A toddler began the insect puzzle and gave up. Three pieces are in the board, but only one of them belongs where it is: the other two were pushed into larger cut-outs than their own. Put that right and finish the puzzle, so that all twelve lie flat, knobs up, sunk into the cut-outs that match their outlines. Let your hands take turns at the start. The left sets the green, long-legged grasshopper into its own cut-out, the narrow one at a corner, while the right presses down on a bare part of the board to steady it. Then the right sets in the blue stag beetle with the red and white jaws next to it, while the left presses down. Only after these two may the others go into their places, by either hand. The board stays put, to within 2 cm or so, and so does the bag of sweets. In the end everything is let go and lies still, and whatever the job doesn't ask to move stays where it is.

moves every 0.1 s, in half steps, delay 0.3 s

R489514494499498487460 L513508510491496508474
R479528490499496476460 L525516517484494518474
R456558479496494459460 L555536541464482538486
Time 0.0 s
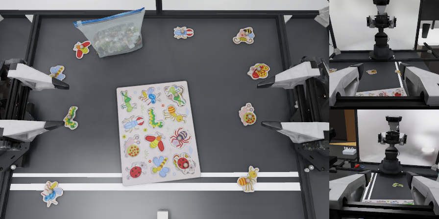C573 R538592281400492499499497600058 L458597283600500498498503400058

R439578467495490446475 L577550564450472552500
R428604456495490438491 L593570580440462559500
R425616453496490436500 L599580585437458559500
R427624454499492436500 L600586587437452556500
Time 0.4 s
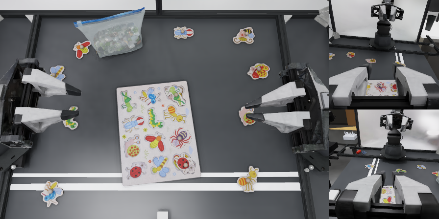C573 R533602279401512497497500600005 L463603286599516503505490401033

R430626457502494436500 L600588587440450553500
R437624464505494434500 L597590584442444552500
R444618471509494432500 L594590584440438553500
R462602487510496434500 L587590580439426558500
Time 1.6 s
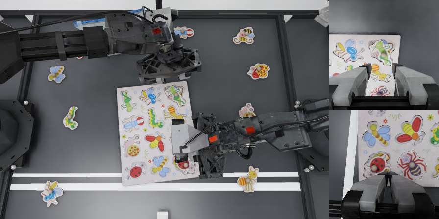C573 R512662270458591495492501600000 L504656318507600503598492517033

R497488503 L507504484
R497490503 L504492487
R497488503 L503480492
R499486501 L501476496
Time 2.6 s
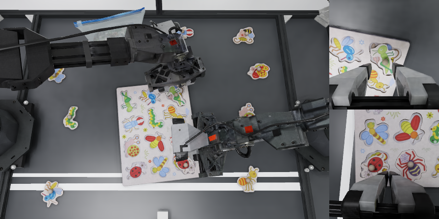C573 R512664271458591496492501600000 L505666317500600500596500528033

R497486503 L503472497
R499488501 L503472497
R499488501 L503470497
R499490501 L503472497
R497490500 L504472496
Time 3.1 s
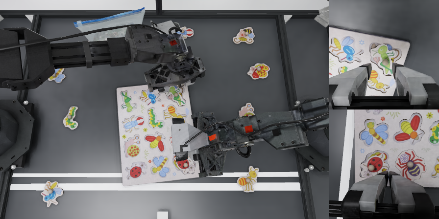C573 R512664271458591496492501600000 L505666317499600500596500528033

R497490500 L503474497
R497490500 L503472494
R497490500 L503472497
R497490500 L503472494
R497490500 L503472497
R497490500 L503472497
R497490500 L503472497
R497490500 L503474497
R497490500 L504472499
R496490501 L503474497
R497490500 L504474499
R497490500 L503474500
R497490500 L504474499
R497490500 L503474500
R497490500 L504474499
R497490500 L504474499
R497490500 L504474499
R497490500 L504474499
R497490500 L504474499
R497490500 L503474500
R497490500 L504474499
R497490500 L503482500
R497490500 L501484501
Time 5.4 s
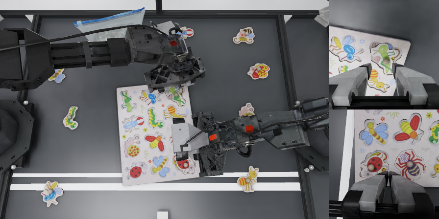C573 R512664271458591496492501600000 L505665317500600500596500528033

R497490500 L500486500
R499494501 L501484499
R500496500 L501486499
L501484501
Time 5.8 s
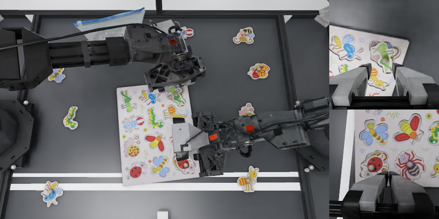C573 R512663271457590496492501600000 L505664317500600500596500528033

L503486500
R506508500 L507498499
R513524501501500499500 L511508497
R516532502 L514520492
R516536502 L516532490
R517542503 L511536489500500500494
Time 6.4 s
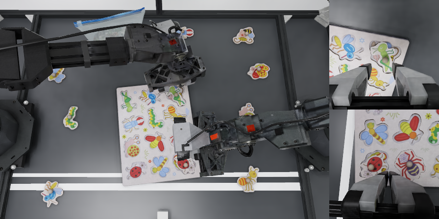C573 R512664271457590496492501600000 L505664316501600500596499528033

R516544504 L507536490500500500494
R513542507 L506530492500500500491
R511540509 L501528493500500503493
R508532509 L499522493500500503493
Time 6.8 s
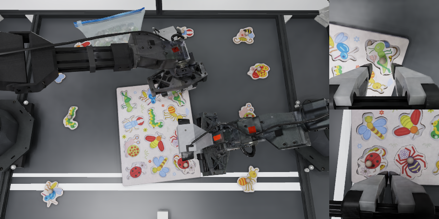C573 R514668272456590496491500600000 L507669315501600501596499528029

R507526507 L497516497
R510524504500500494500 L497510500501500501481
R513522501499502493500 L496508501500500503482
R516524502500500492500 L496508499500500503491
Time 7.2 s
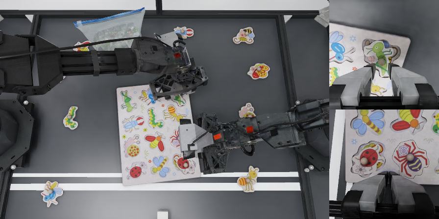C573 R515672273456590496491500600000 L508672314501600501596499528019

R517526503500500492500 L496510501500500503491
R518526502500500492500 L504484501501500499491
R518526502500502492500 L510460504503500494491
R517522503501500493500 L507446504501502496491
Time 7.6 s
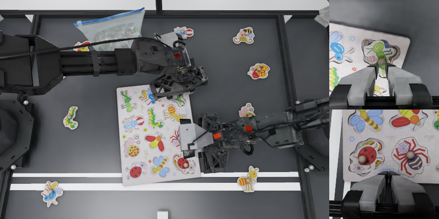C573 R516674273457590496492501600000 L508672314502600501596498528010

R517524500500500492500 L507434504501504493491
R517524503500500492500 L490438504501542496491
R516522502500500492500 L472446505504578499491
R517524500501500490500 L449462505504604501491
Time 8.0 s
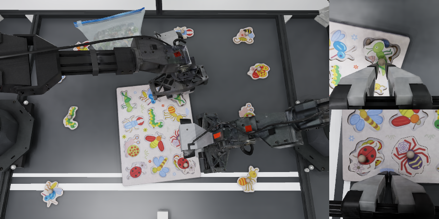C573 R516674273457590496492501600000 L507670314501600501596499528010

R517524503501502490500 L436470507503616503491
R516524502500500492500 L432474511503620503491
R514522500501500493500 L429474517503620500491
R516524502500500492500 L432476517503618500491
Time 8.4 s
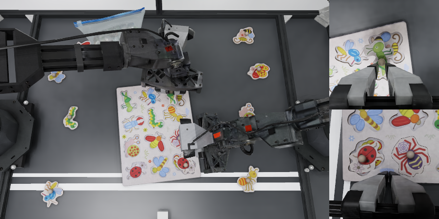C573 R516674273457590496492501600000 L501663313500600500597500475010

R516522502500500492500 L433478515501618499491
R517524500501500490500 L438484514501620499491
R517524500501500490500 L439490512501620499491
R516524502501500493500 L443496511500620500491
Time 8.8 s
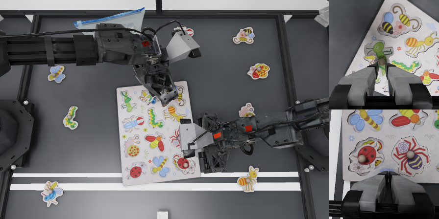C573 R516674273457590496492501600000 L489660314499600500549501413010

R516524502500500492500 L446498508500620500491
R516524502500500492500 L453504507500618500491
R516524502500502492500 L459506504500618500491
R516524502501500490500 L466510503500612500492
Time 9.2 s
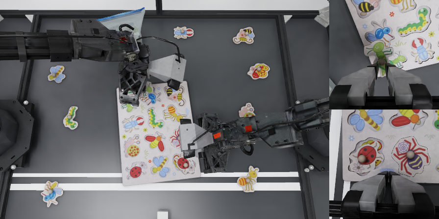C573 R516674273457590496492501600000 L479659315498600500470500404010

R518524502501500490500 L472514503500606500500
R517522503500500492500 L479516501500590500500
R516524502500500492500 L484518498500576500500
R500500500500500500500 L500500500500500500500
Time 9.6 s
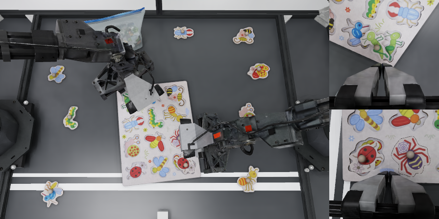C573 R516674273457590496492501600000 L473660315498600501412498452000

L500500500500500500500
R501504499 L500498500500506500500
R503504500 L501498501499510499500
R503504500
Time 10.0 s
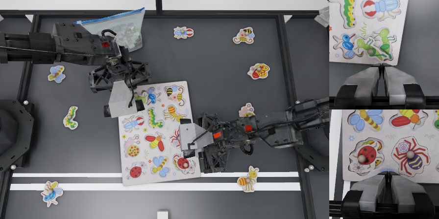C573 R516674273457590496491501600000 L471662315498600501402498482000

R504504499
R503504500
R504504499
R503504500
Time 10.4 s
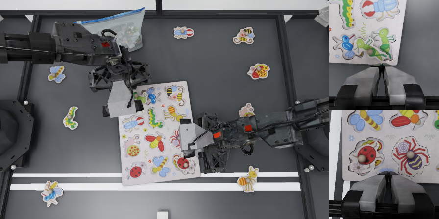C573 R516674273457590496491501600000 L471662315498600501401498485000

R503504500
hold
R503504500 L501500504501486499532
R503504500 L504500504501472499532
